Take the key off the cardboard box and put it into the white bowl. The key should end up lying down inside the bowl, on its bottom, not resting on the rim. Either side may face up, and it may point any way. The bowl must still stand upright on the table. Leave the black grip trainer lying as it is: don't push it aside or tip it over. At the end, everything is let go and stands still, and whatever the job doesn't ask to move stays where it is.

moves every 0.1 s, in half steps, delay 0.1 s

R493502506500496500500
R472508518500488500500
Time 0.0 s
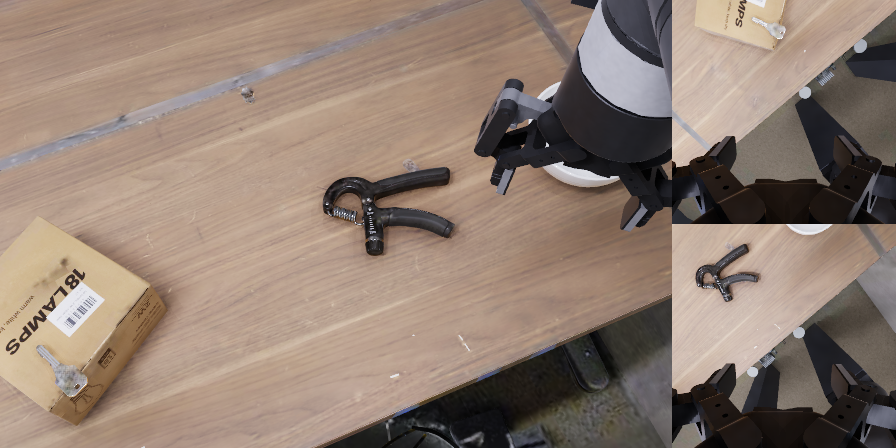C563 R542623317499600500595501468085 L429626267501600496595498470085

R438516536500476500500
R398528549500462500500
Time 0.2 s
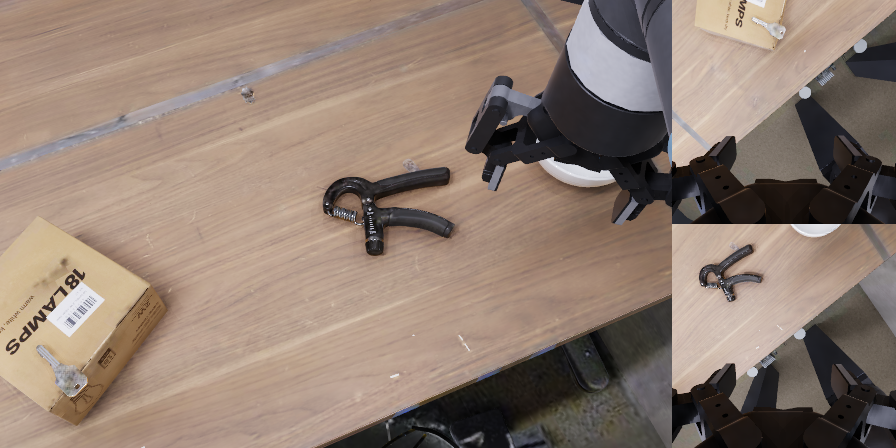C563 R538624320499600501597501474085 L429626267501600496595498470085

R359544554498450499500
R321562546498442499500
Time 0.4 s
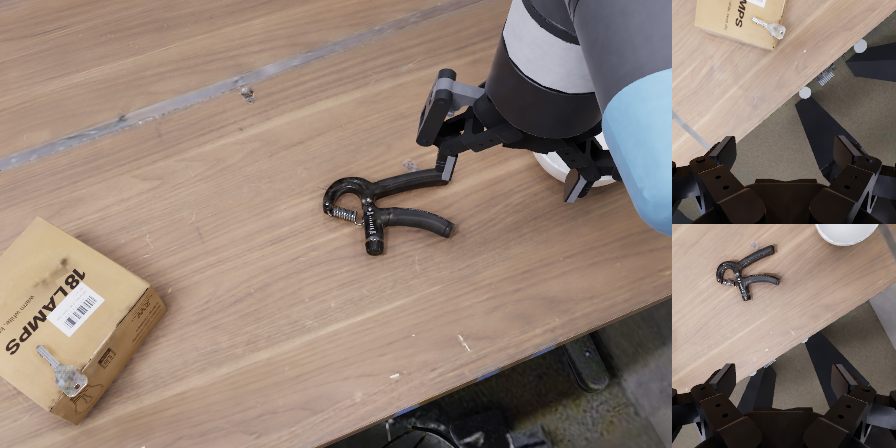C563 R529626324499600501599501484085 L429626267501600496595498470085

R287580527499438497500
R261598498501434498500
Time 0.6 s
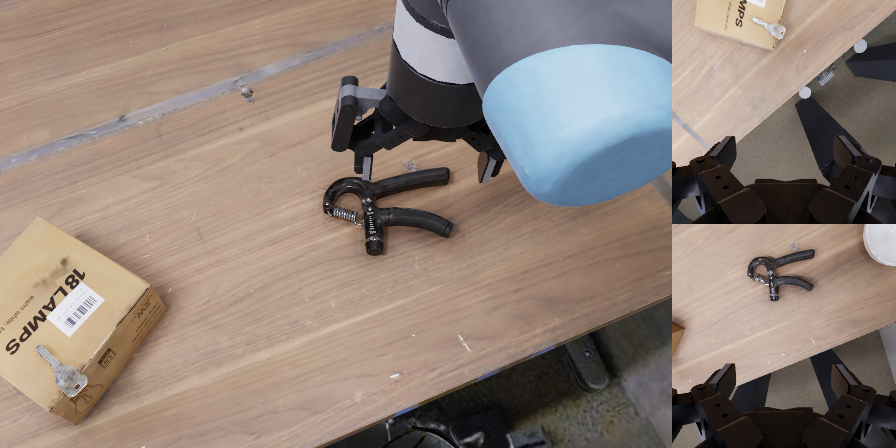C563 R513632328499600500600501503085 L429626267501600496595498470085

R249614465501432498500
R251624431500434500500
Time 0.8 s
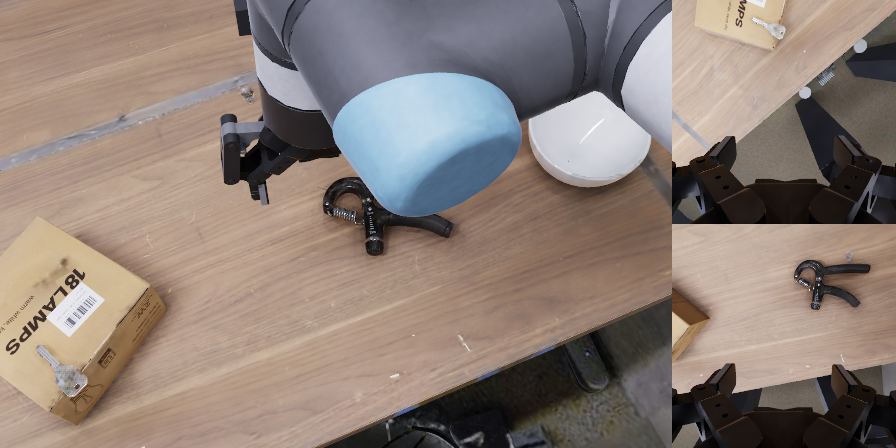C563 R485644327499600500596500529085 L429626267501600496595498470085

R268630401500438500500
R296626383498444499500
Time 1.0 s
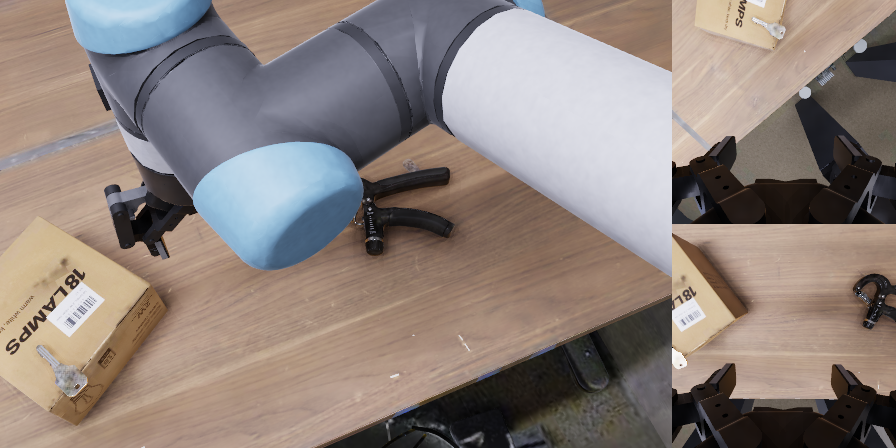C563 R468652321499600500590500543085 L429626267501600496595498470085

R332614379499452497500
R377590396499464497500
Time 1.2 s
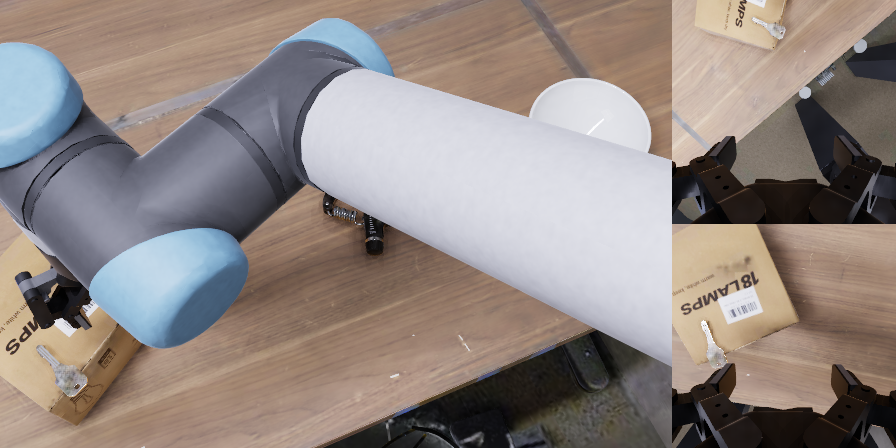C563 R446666308500600500579500561085 L429626267501600496595498470085

R426560429501478498500
R471528468500490500500
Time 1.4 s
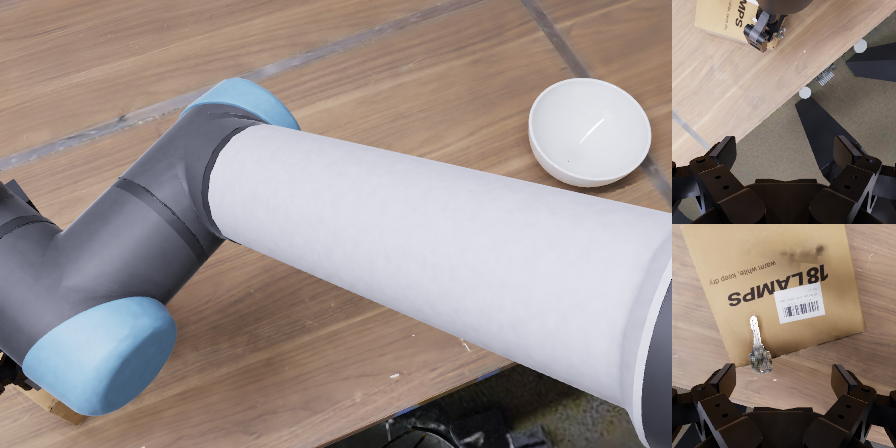C563 R439671302500600500575500566085 L429626267501600496595498470085

R493510491
R501504498
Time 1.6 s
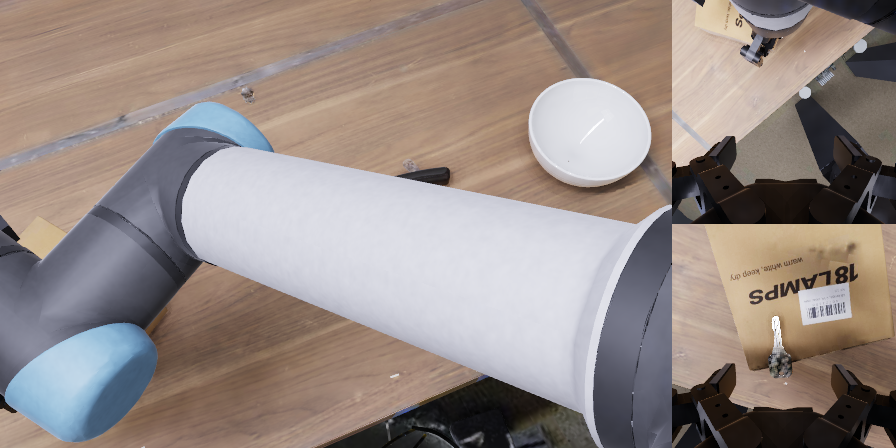C563 R437673299500600500573500568085 L429626267501600496595498470085

R502504496
R502502496
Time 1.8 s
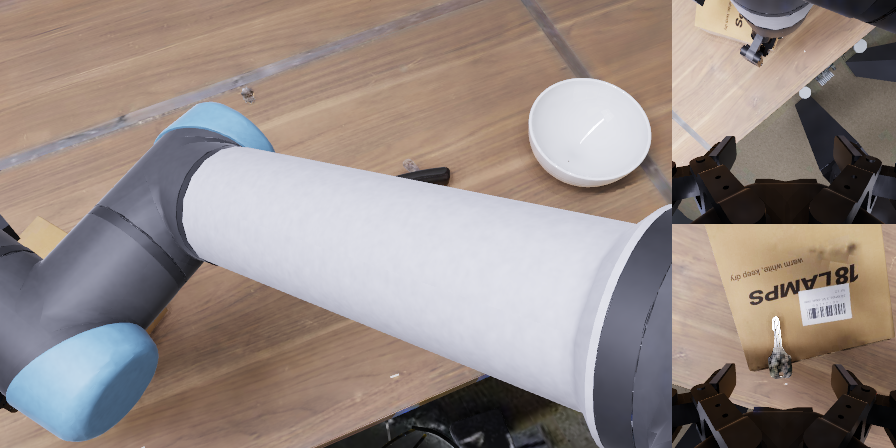C563 R437673299500600500573500568085 L429626267501600496595498470085

R502502496
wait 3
R501504498500496500460
R501506498500492500460
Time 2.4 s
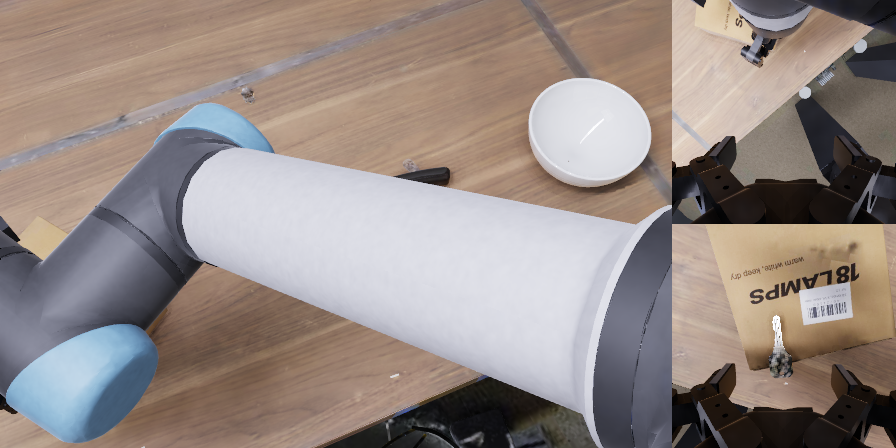C563 R437673299500600500573500568085 L429626267501600496595498470085

R499508497500490500460
R499506497500492500461
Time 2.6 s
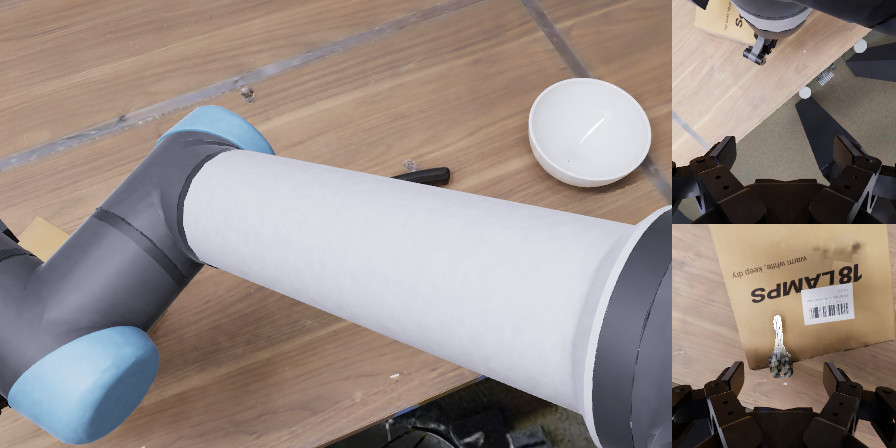C563 R437674299500600500571500570064 L429626267501600496595498470085

R498506499500494500475
R500506500500496500487
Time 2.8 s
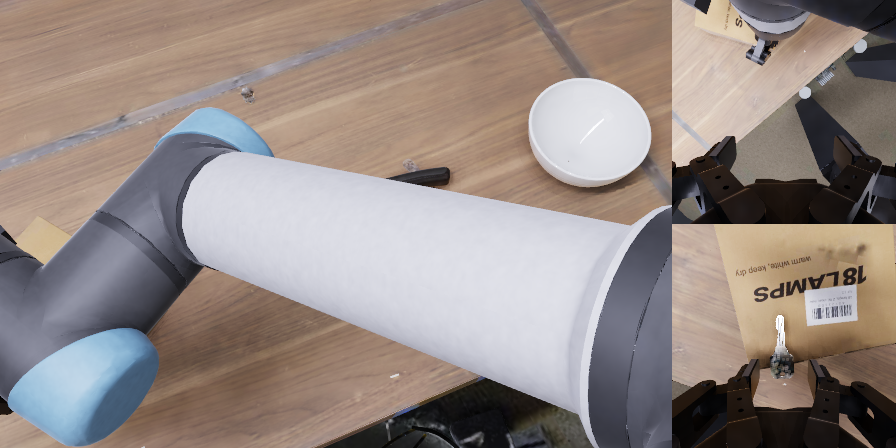C563 R437674299500600500569500572039 L429626267501600496595498470085

R498506499500496500500
R498506499500496500500
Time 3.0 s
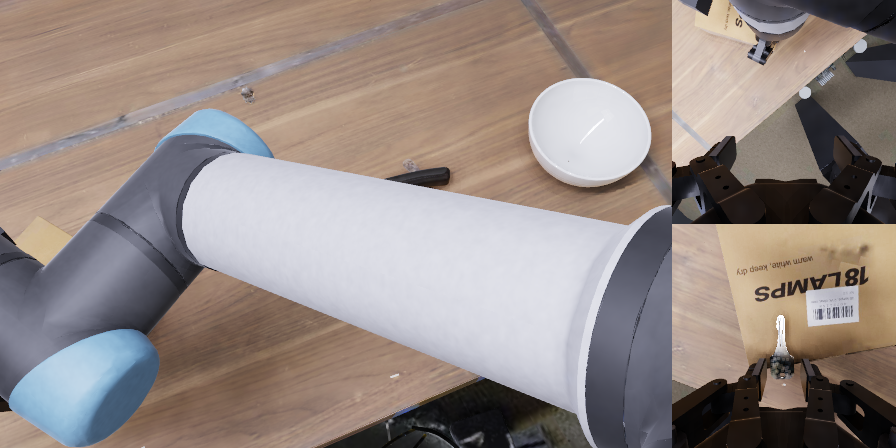C563 R437674299500600500568500573032 L429626267501600496595498470085

R498506499500494500500
R498506499
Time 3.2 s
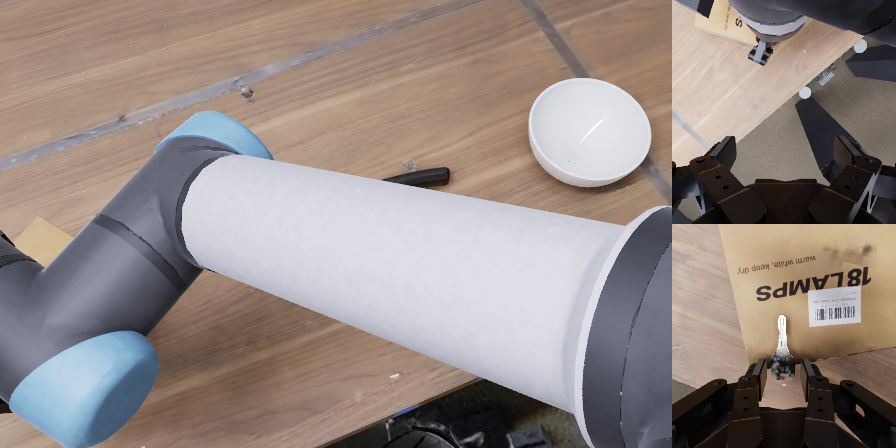C563 R437675299500600500568500574032 L429626267501600496595498470085

R498506499
R500506500
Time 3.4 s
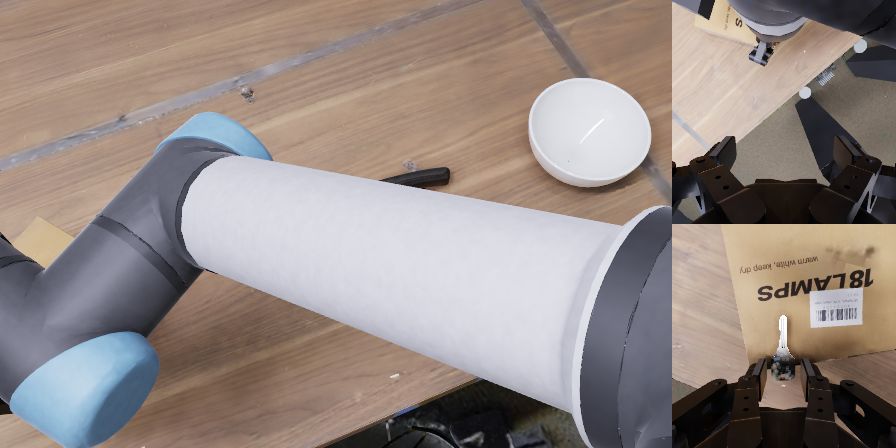C563 R437675299500600500567500575032 L429626267501600496595498470085

R500508500500498500500
R500508500
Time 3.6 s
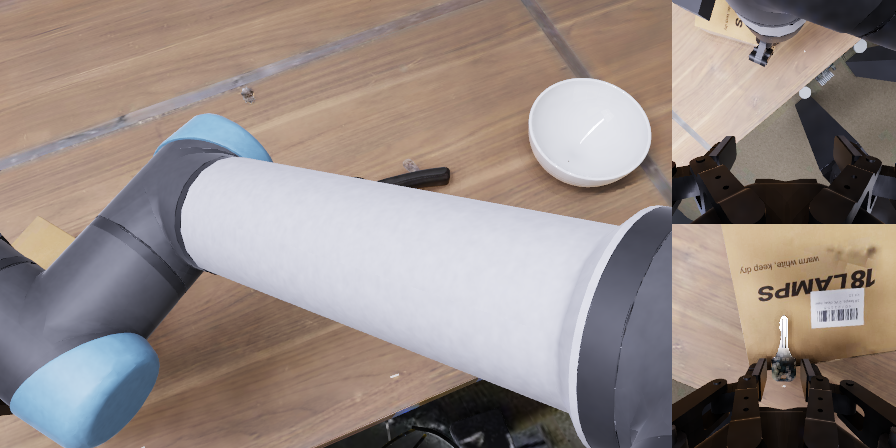C563 R436675299500600500566500575032 L429626267501600496595498470085

R500506500
hold
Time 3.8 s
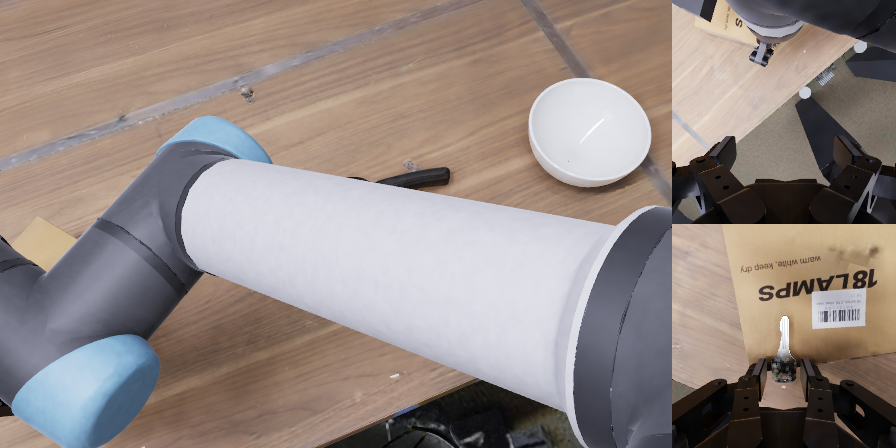C563 R436676299500600500566500575032 L429626267501600496595498470085

hold
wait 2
R500502500500498500468
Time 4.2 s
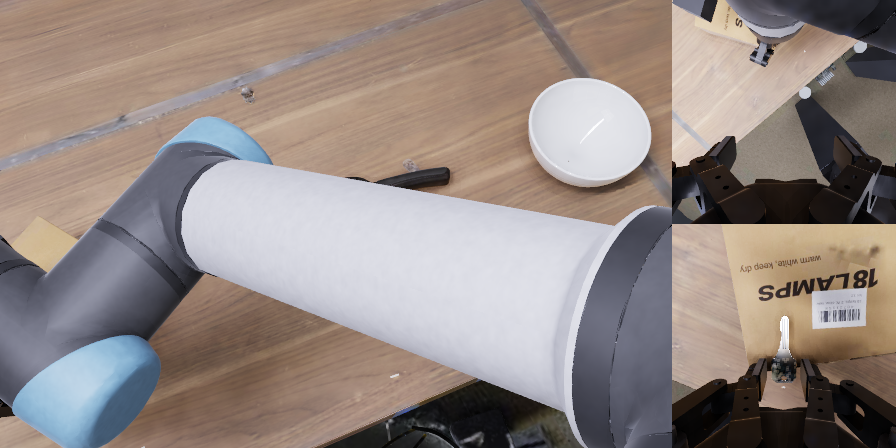C563 R436676298500600500566500575032 L429626267501600496595498470085

R500500500500498500468
R500500500500500500469
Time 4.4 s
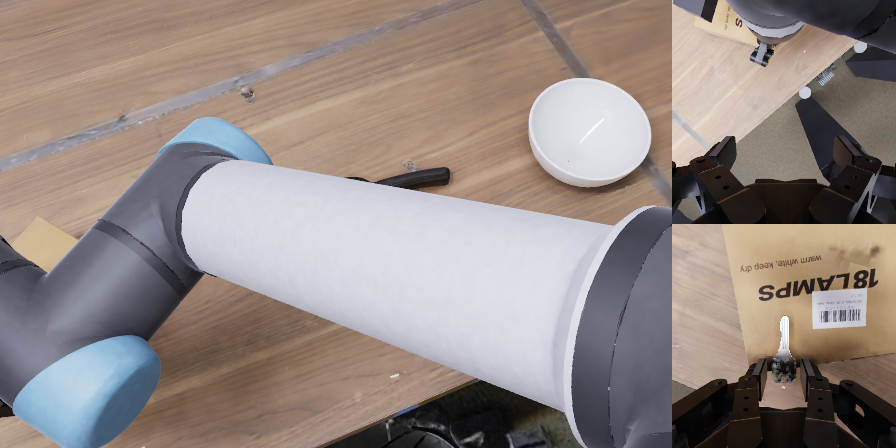C563 R436676299500600500565500576026 L429626267501600496595498470085

R500500500498500499478
R500500500498500499478
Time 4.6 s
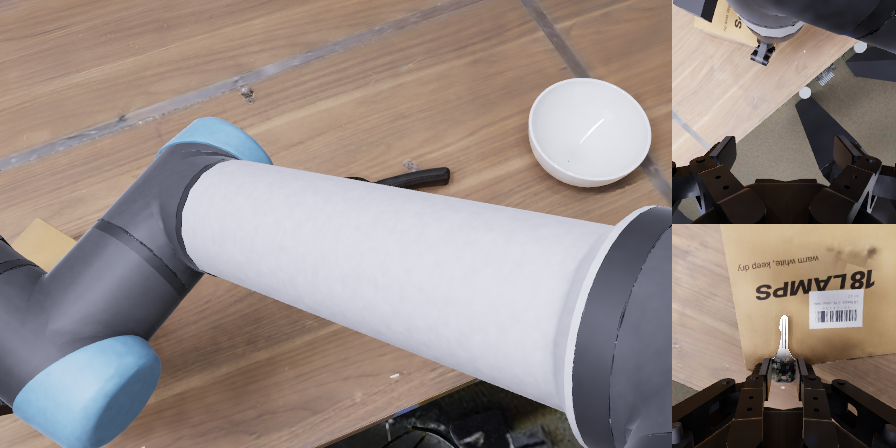C563 R436676299500600500565500576022 L429626267501600496595498470085

R500500500500500500478
R500474500
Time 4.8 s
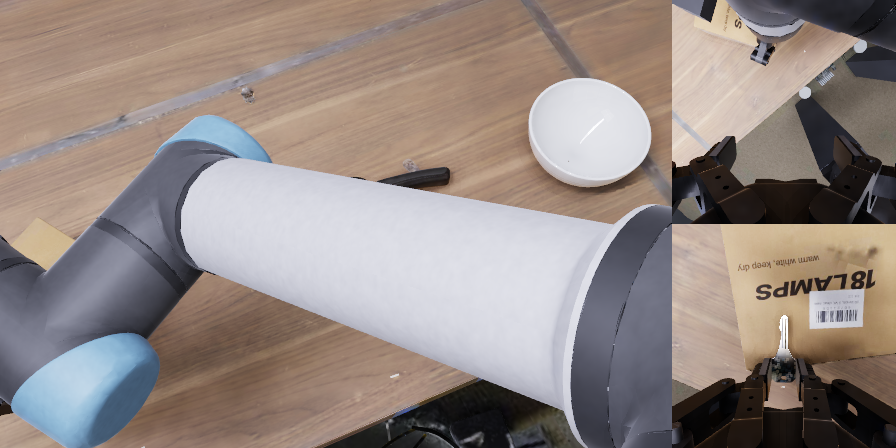C563 R436676299500600500565500576022 L429626267501600496595498470085

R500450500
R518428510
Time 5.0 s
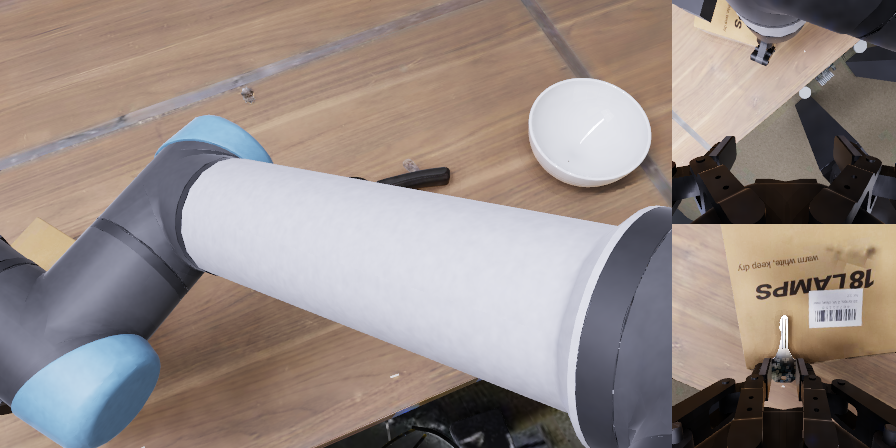C563 R437674298500600500565500576020 L429626267501600496595498470085

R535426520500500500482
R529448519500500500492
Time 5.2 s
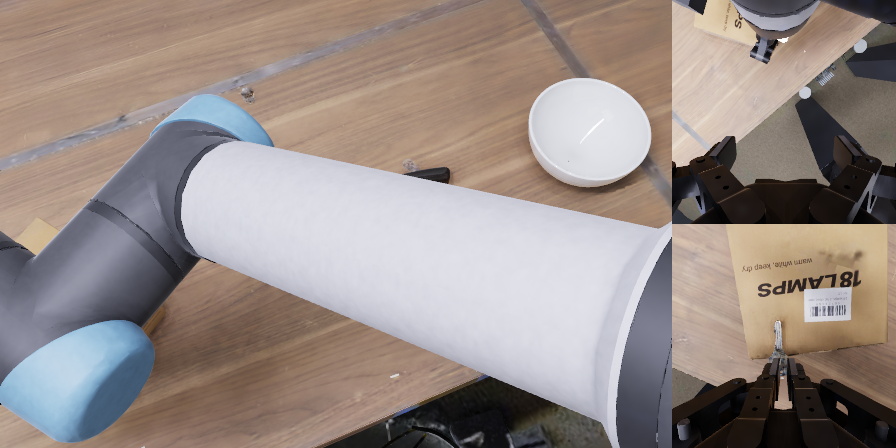C563 R439667300500600500565500576001 L429626267501600496595498470085

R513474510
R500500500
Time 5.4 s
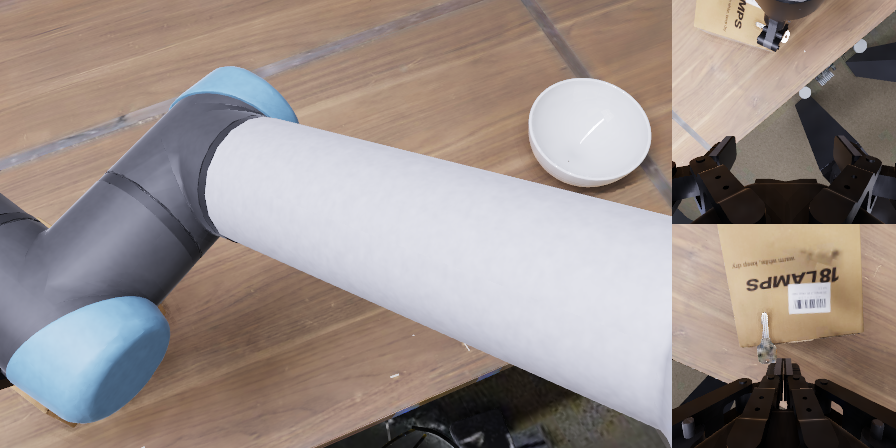C563 R441664301501600500565500576001 L429626267501600496595498470085

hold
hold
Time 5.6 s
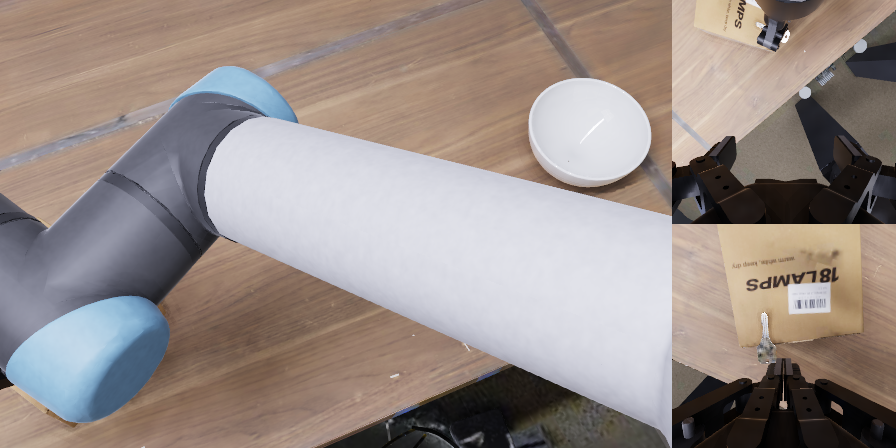C563 R441665301500600500565500576001 L429626267501600496595498470085

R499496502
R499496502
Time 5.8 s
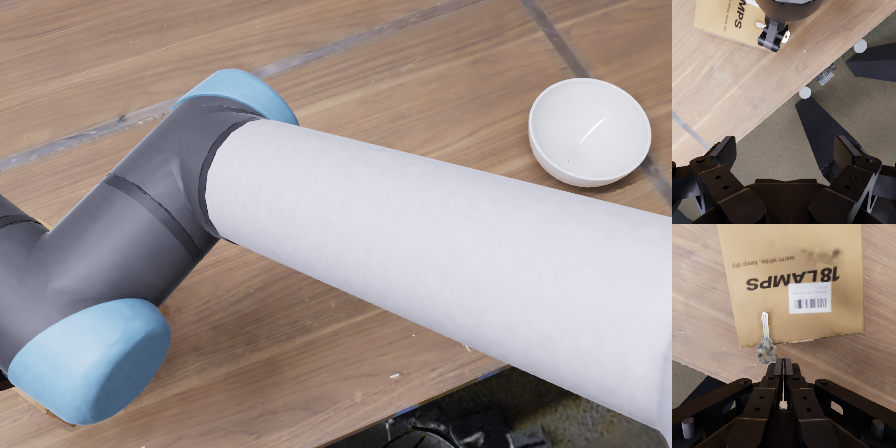C563 R441665300500600500565500576001 L429626267501600496595498470085

R498498499500500500540
R499498497500498500540
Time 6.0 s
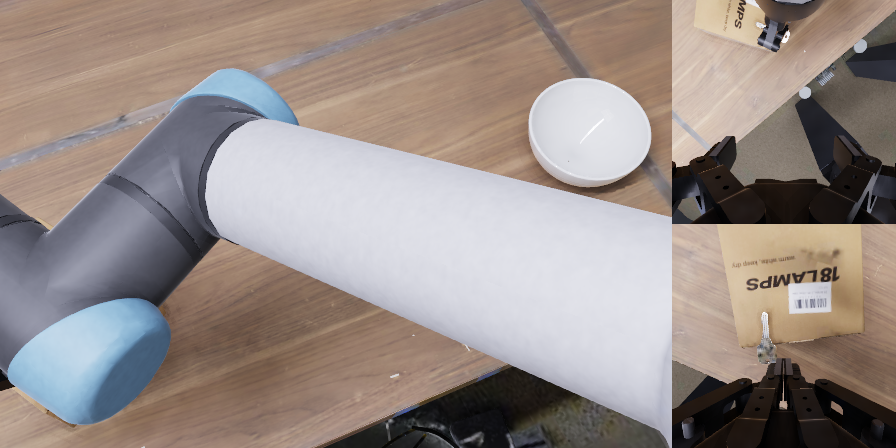C563 R441665300500600500565500576001 L429626267501600496595498470085

R497500497500498500539
R497500497500498500528
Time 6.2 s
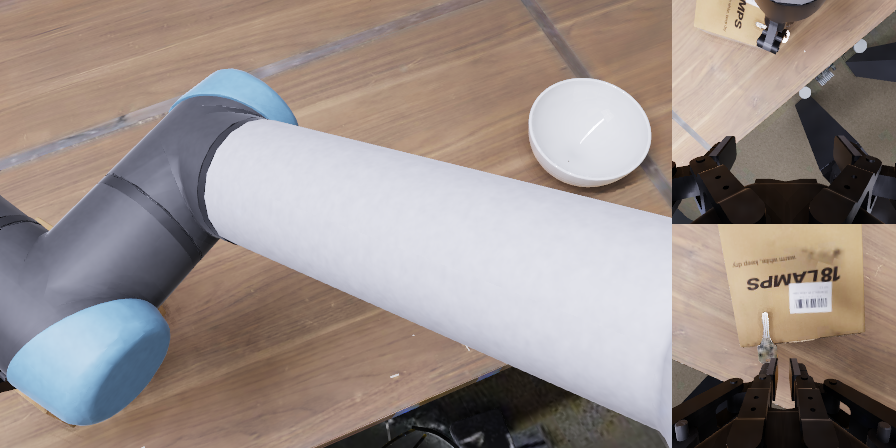C563 R441665300500600500565500576018 L429626267501600496595498470085

R498502495500500500517
R498502495500498500506
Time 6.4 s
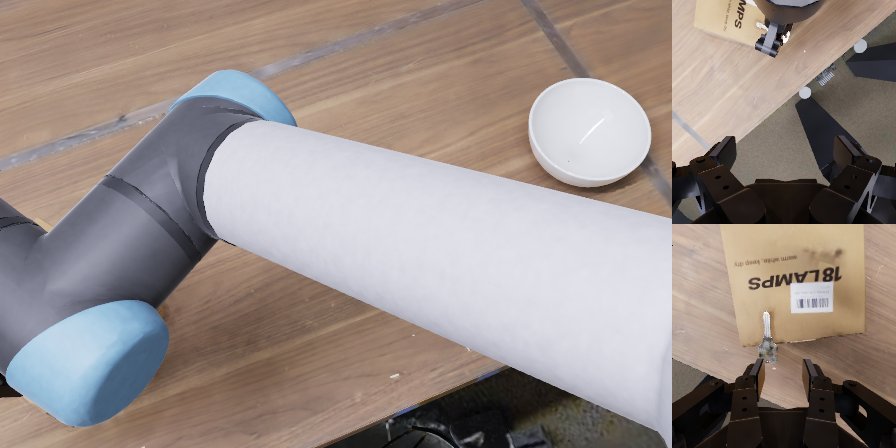C563 R441665300501600500565500576040 L429626267501600496595498470085

R498502495
R498502495
